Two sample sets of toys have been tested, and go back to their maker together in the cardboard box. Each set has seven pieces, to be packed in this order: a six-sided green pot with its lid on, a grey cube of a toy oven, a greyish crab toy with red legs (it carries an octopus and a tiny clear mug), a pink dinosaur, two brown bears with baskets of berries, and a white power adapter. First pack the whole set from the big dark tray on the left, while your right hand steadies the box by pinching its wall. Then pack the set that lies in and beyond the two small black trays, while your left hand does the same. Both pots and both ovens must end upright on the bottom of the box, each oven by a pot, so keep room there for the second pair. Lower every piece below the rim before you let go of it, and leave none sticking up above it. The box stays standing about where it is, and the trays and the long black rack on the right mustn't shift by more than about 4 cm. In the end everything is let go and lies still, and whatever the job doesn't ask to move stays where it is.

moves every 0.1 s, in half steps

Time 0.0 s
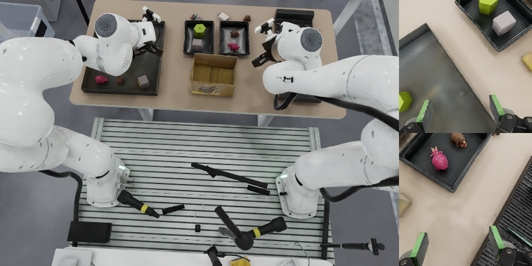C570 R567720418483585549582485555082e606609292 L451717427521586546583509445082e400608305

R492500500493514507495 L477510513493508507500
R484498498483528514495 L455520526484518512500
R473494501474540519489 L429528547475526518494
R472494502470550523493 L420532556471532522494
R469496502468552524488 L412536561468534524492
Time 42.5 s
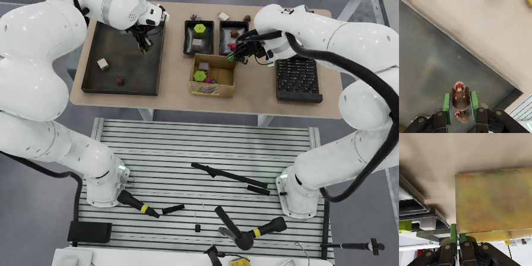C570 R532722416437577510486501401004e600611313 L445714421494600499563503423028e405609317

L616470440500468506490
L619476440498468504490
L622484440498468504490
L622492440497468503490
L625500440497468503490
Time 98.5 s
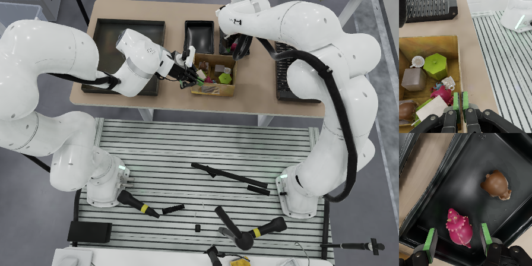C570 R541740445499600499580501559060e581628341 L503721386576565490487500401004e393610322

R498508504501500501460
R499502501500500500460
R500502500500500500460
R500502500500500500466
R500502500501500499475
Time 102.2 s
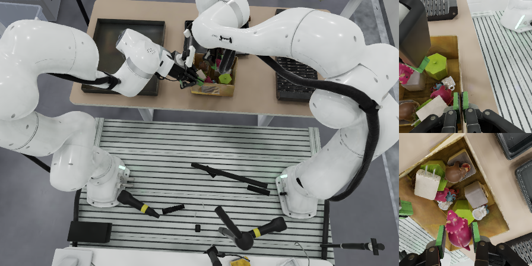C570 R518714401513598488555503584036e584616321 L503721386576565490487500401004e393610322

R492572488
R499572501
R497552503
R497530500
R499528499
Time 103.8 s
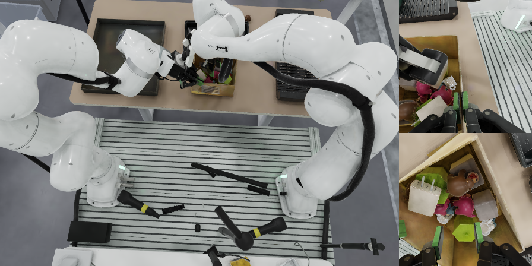C570 R517723401513598489554502584043e582617322 L503721386576565490487500401004e393610322

R510430513499508501500
R523470547500526503505
R532490575501544504505
R548504603501556507507
R550504615501562510500
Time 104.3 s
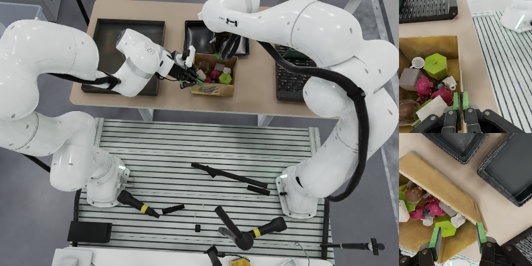C570 R527714419505599487581504558051e584620328 L503721386576565490487500401004e393610322

R549508616503564509500
R549514616504564507500
R546526613507562504500
R549530613507564504500
R549534613507564504500
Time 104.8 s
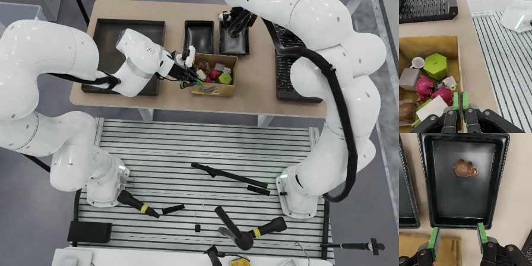C570 R542720450493600493600507500052e583629343 L503721386576565490487500401004e393610322

R547536615508562503500
R547536615508564503500
R547534615508564503500
R546530610507558504500
R542530603506554503500
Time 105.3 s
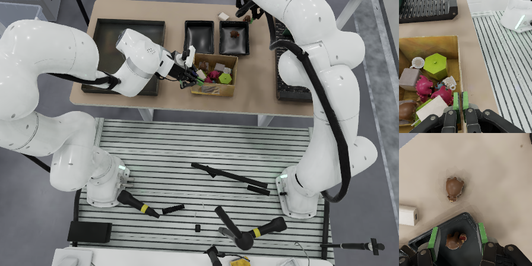C570 R556731479490599506582511444052e583644358 L503721386576565490487500401003e393610322

R526520574504540502500
R517512550504526502500
R502498520503512500500
R500496506
R496498498
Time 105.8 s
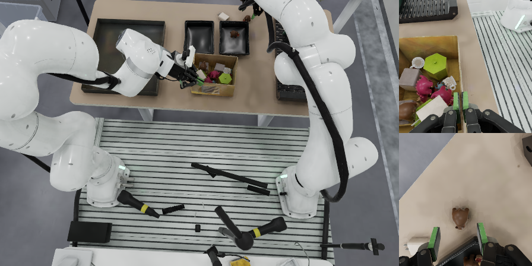C570 R559733488491599510572513432052e584654364 L503721386576565490487500401003e393610322

hold
hold
hold
hold
hold
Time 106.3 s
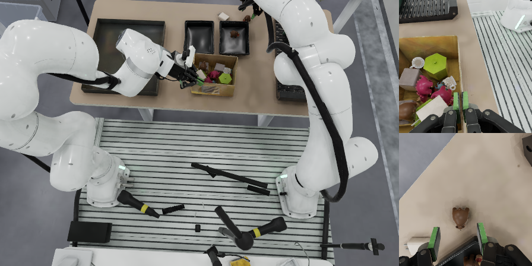C570 R559733488492599510572513432052e584654364 L503721386576565490487500401003e393610322

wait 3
R499522501499504501500
R497542506499508501500
R498546507500506500500
R498530507
R499506501500500500460
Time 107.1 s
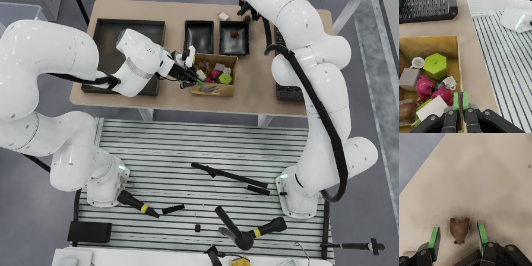C570 R559741488492599509570512429050e583657366 L503721386576565490487500401003e393610322

R500500500500500500460
R500500500500500500460
R500500500500500500468
R500500500500500500477
R500500500500500500479
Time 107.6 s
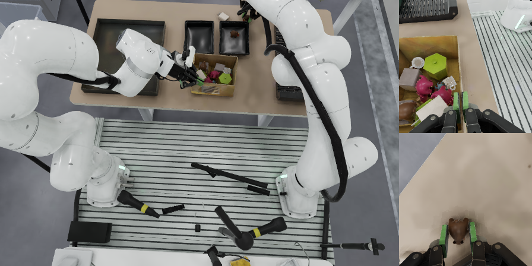C570 R559741488492599509570512429028e583657366 L503721386576565490487500401003e393610322

R500500500500500500479
R500500500500500500479
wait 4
R500482500
R500466500
R500446500
R501440499
R500466500
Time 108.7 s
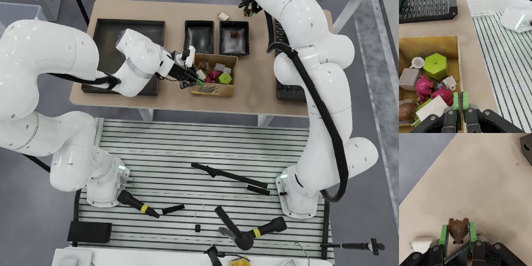C570 R559731488492599509570513429028e584655365 L503721386576565490487500401003e393610322

R500492500
R500508500
hold
hold
hold
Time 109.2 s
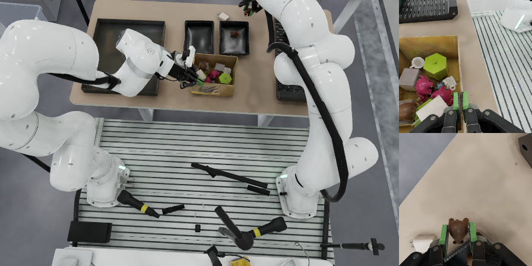C570 R559731488492599509570512429028e584654364 L503721386576565490487500401003e393610322

hold
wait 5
R485488473500492500490
R472476444500484500490
R455460408500476500490
R451458392499472499490
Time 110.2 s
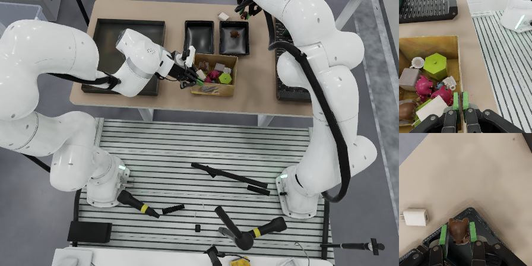C570 R552724475491599507579512439028e582641355 L503721386576565490487500401004e393610322

R450460385500470497490
R448458387500470497490
R448458387500470497490
R450458388500468497490
R447468388501468499490
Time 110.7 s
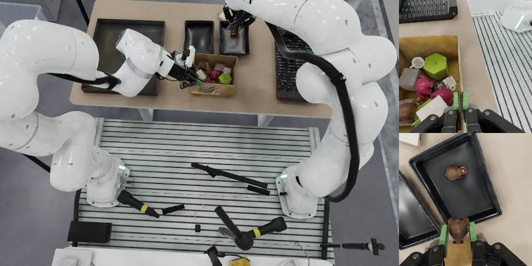C570 R537713444492600504593509465028e585622333 L503721386576565490487500401004e393610322

R446476384501468499490
R446490384501470499490
R446498384500470497490
R455508405501474499490
R463510425501478499490
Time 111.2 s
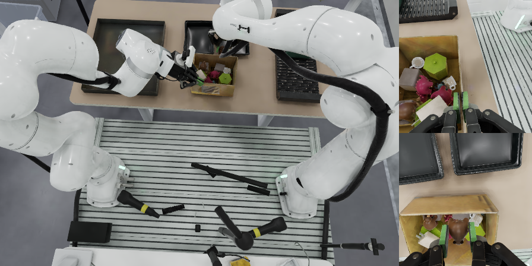C570 R523711415492600501599508492028e590614318 L503721386576565490487500401004e393610322

R483534464501488499490
R493558487
R501564507
R500552508
R497532506
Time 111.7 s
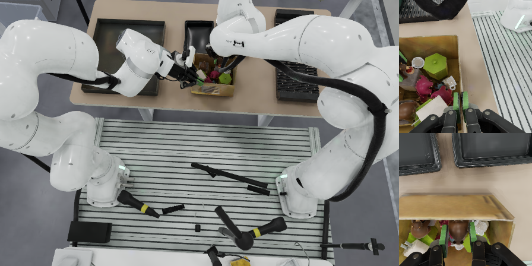C570 R522724412494600502600507495028e589614319 L503721386576565490487500401004e393610322

R498528504
R497516503501498501514
R496504504500498503508
R497496503499498501508
hold
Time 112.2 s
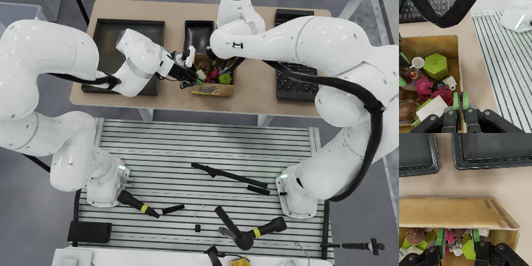C570 R523727412493600501600507496036e588615320 L503721386576565490487500401004e393610322

hold
R496500501
hold
hold
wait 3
R499470501
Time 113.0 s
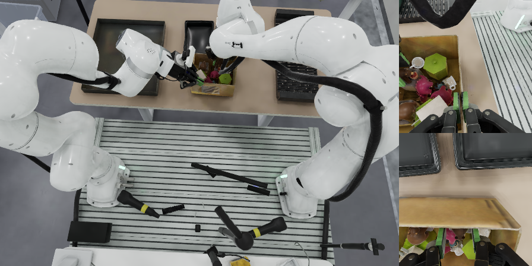C570 R522726412493600501600507496036e588615320 L503721386576565490487500401004e393610322

R497440503
R503430506500498500500
R510444510501494499500
R519480537503474497511
R525492556503458497511
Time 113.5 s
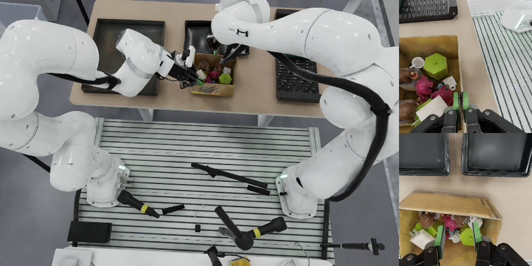C570 R524714418493600502599507510043e590614320 L503721386576565490487500401004e393610322

R532506577502448496513
R531508583503440497505
R529518583503440500500
R532526580503440500500
R530536579503440500500
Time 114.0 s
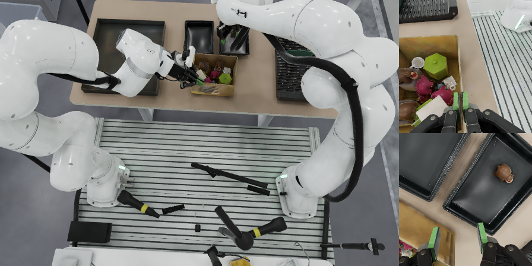C570 R533719440494600501579504562052e585622333 L503721386576565490487500401004e393610322

R524540579503440500500
R526542577504440502500
R527542579504438502500
R523536571504444502500
R521532566503450500500
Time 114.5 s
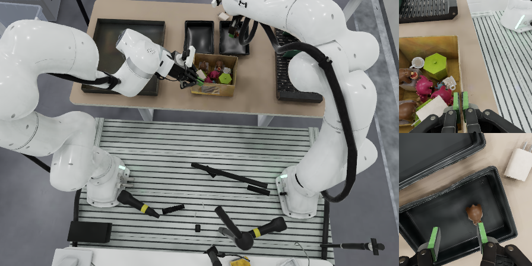C570 R540729458492600501539502592052e584632347 L503721386576565490487500401004e393610322

R513522546501462501500
R512514533500476500500
R505504514500488500500
hold
R497498497
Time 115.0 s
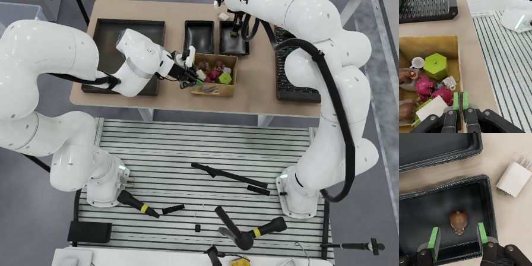C570 R542733466491600500519501598052e584638354 L503721386576565490487500401004e393610322

hold
hold
hold
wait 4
R504520499499502490500
R506542497498504480500
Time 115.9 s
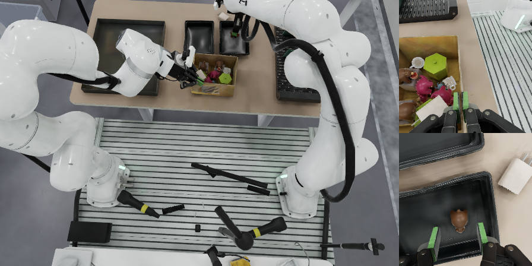C570 R543735465496600500520501598052e584638354 L503721386576565490487500401004e393610322

R499546499499502487500
R497532503
R507506504501502501460
R501500501499500501460
R494500500499500501460
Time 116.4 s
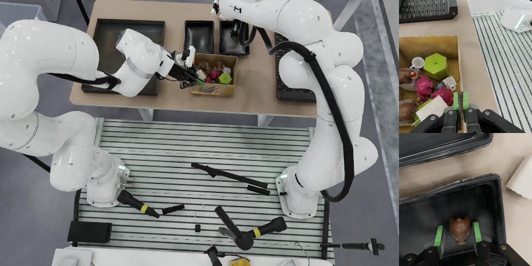C570 R543741465500600500521500598034e581641355 L503721386576565490487500401004e393610322

R499502501499500501468
R500502503500500500478
R499502501500500500479
R499502501500500500479
R499502501500500500479
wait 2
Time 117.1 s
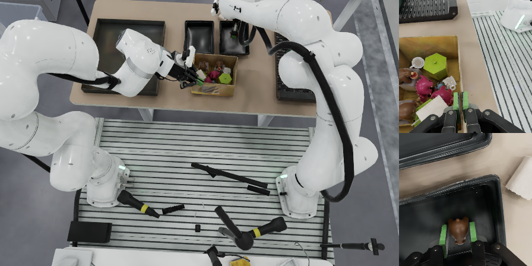C570 R543741465500600500521500598028e581641355 L503721386576565490487500401004e393610322

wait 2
R499484499
R499468499
R501444499
R503432497
R504458499
R503488500
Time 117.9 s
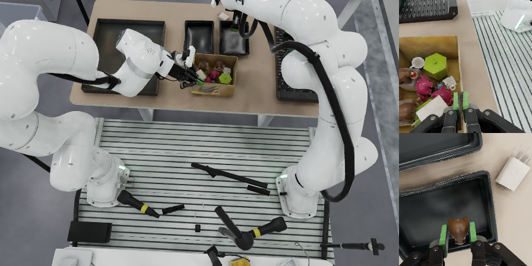C570 R542730465500600499521501598028e582639353 L503721386576565490487500401004e393610322

R503504500
hold
R503490500
R503492500
R501496499
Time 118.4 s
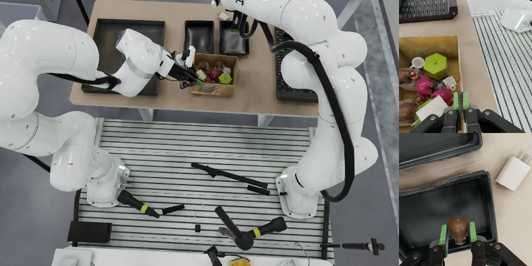C570 R543730465500600500521500598028e582638353 L503721386576565490487500401004e393610322

hold
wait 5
R499472496500516500490
R497444491500534500490
R492420474500550500490
R484422460500562500490
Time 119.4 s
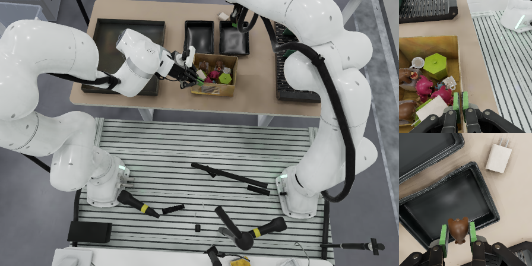C570 R542718461500600500549500587028e583634349 L503721386576565490487500401004e393610322

R478446438501566499490
R473462424501566499490
R469484406499564499490
R466494397501564499490
R464504391501566499490
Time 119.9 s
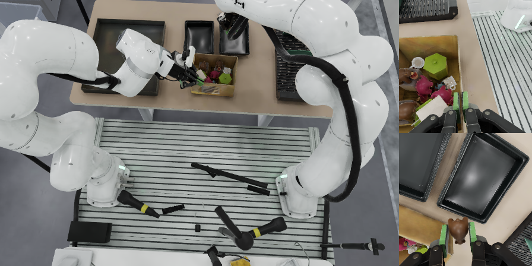C570 R533711438501600499591499541028e584622333 L503721386576565490487500401004e393610322

R462504387501566499490
R464502389501566499490
R464502391501566499490
R464504389501566499490
R462502390501566499490
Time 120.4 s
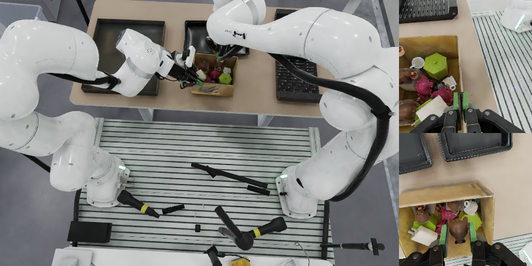C570 R523711407502600498598497478028e590613317 L503721386576565490487500401004e393610322

R469508406501558499490
R473514421501552499490
R487544454500528500490
R494568473500506500490
R499572490
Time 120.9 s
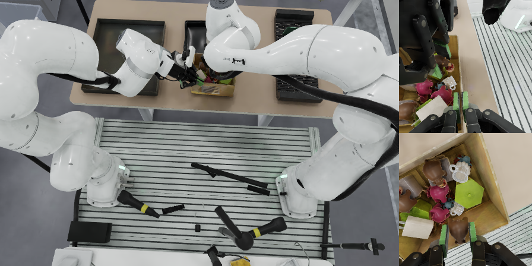C570 R519719391503600497587496451028e592611311 L503721386576565490487500401004e393610322

R497558497
R496536498
R497530500
R496516501500502503514
R497508503500502503508
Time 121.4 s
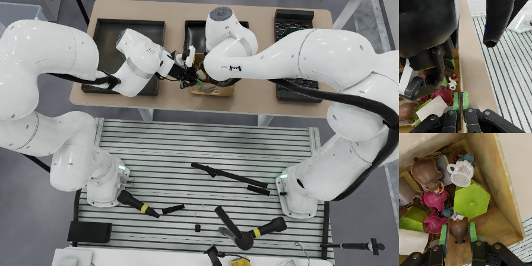C570 R518729391503600498587497451032e590612313 L503721386576565490487500401004e393610322

R500506503500500500508
R499504501
R497500503
hold
hold
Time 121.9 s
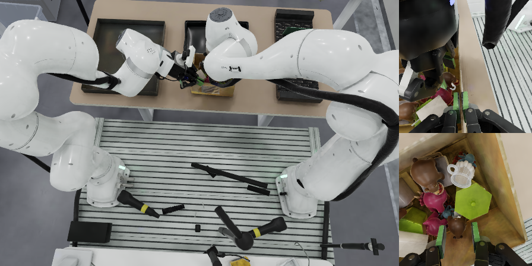C570 R518729391503600498587497451036e590612313 L503721386576565490487500401004e393610322

hold
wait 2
R500466500
R499432501
R503416509500498500500
R507430516500496500500
